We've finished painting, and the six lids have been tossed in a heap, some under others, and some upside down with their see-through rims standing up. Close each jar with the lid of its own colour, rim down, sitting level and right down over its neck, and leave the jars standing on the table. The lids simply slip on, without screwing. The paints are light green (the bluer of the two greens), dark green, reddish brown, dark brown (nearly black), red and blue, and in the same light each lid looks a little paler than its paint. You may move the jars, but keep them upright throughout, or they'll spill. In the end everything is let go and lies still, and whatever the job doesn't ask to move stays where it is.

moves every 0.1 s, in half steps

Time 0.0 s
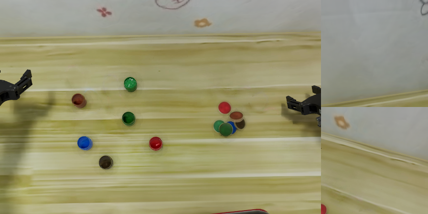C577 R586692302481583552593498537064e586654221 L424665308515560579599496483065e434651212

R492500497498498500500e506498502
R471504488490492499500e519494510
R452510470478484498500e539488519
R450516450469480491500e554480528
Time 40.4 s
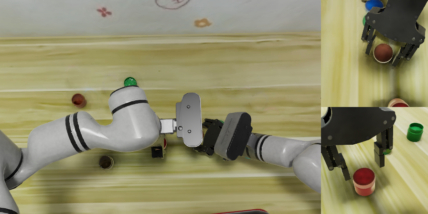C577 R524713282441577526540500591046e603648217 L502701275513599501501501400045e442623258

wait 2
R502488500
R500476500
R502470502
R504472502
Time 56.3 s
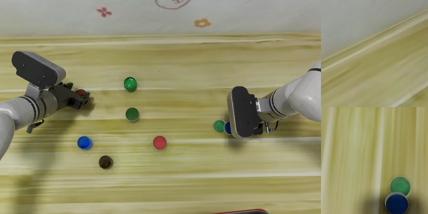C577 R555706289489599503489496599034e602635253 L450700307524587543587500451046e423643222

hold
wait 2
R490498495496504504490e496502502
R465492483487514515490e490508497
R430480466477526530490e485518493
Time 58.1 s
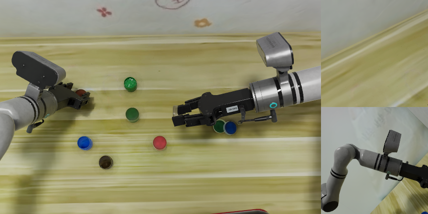C577 R509656281405527483508573567034e588647245 L450700307524587543587500451046e423643222

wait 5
L504502496496498496500e500500502
L521508486489490485500e504500504
L545512469477480468500e508504505
L568512455466472455500e511506507
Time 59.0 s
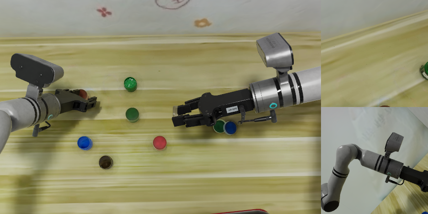C577 R509656281405527483508574567034e588647245 L457702303534587536590480462046e424643223

L590502449458466444500e515508507
L609486445451464434500e519508508
L617464443442462427500e521508510
L621438446438464425500e523508512
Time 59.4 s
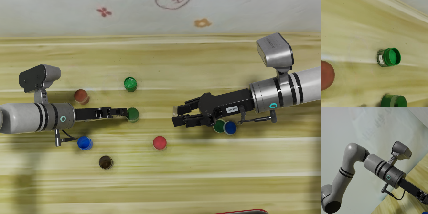C577 R509656281405527483508574567034e588647245 L479697291567572518573432505046e428645224

L616414455436468425500e523508510
L601396462436474425500e523508510
L582384473440480427500e521508510
L562380483445484431500e521506508
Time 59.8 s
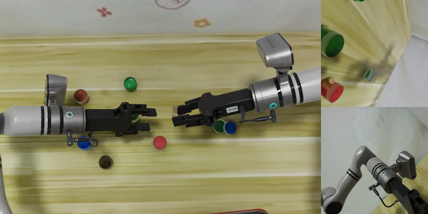C577 R509656281405527483508574567034e588647245 L496678284592539508530418548046e432646226

L541388489453490440500e519506508
L525404494462496451500e515504507
L514426497473498464500e512502505
L506456500484498479500e508502501
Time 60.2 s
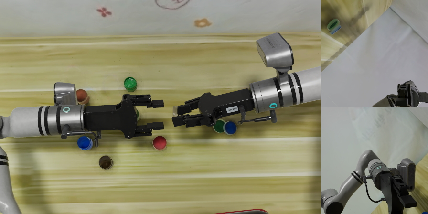C577 R509656281405527483508574567034e588647245 L502657283600505507498432573046e435647228

L502484500493500491500e504502500
hold
hold
hold
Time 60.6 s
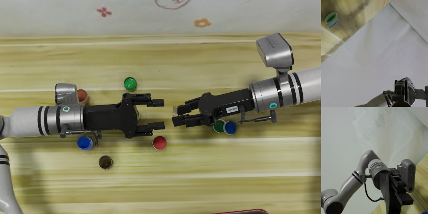C577 R509656281405527483508574567034e588647245 L503656283600503506497433574046e435647228

hold
L512498501
L520498500
L520500500
L516502499
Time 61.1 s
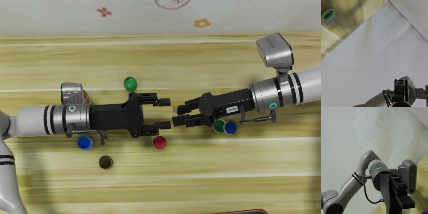C577 R509656281405527483508574567034e588647245 L506655283600502506497433574046e437648227

L514502501
L514502501e493500491
L514502499e491500491
hold
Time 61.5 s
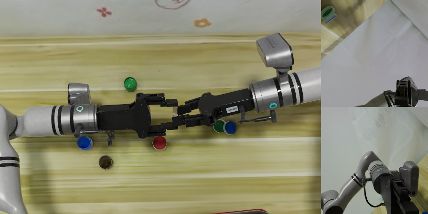C577 R509656281405526483508574567034e588647245 L509655283600502506497433574046e437648227

L502500502
L504500500
L504502500502498500493
L502502500502498500493
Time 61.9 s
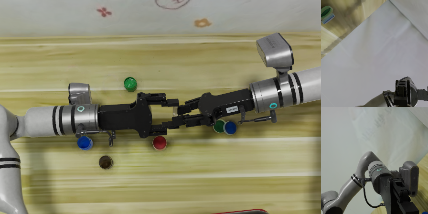C577 R509656281405526483508574567034e588647245 L510655283600502507496433574042e437648226

L500502500500500500486e490498497
L500502500500500500486e490496499
L496502504500498500486
L496502504500498500488
